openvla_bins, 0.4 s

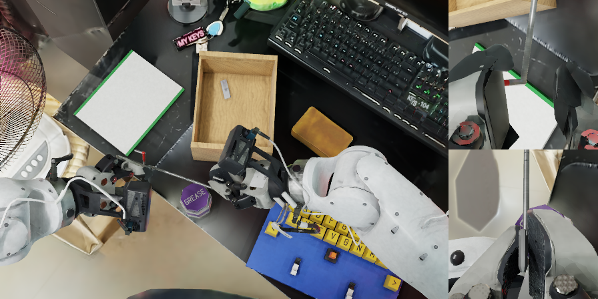R -18 55 930, -87 0 49, 31 -77 55, 3. L -139 44 922, 66 -20 73, -10 93 35, 21. Camera 1079, 0 -26 -97

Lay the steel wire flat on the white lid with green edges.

129 127 129 104 121 130 0 140 130 129 153 109 124 46
